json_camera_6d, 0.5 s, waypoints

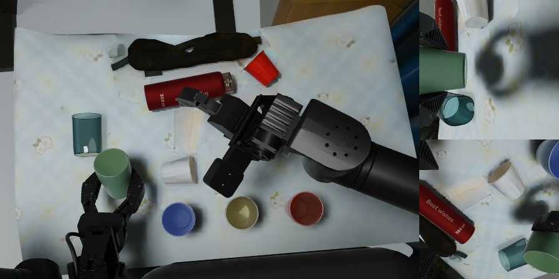R -13 -48 885, -40 -11 91, -75 -52 -40, 108. L -192 73 920, 4 -68 73, -100 -2 3, 63. Camera 1009, 0 -15 -99
{"right": {"position": [-0.013, -0.048, 0.885], "rotation": [-0.522, 0.843, -0.126, -0.752, -0.525, -0.399], "gripper": 0.108}, "left": {"position": [-0.192, 0.073, 0.920], "rotation": [0.001, 0.730, 0.684, -0.999, -0.025, 0.027], "gripper": 0.063}}

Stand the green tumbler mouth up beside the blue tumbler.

{"right": {"position": [-0.027, -0.092, 0.904], "rotation": [-0.726, 0.649, -0.228, -0.582, -0.756, -0.299], "gripper": 0.108}, "left": {"position": [-0.190, 0.145, 0.944], "rotation": [-0.046, 0.610, 0.791, -0.997, -0.083, 0.006], "gripper": 0.059}}
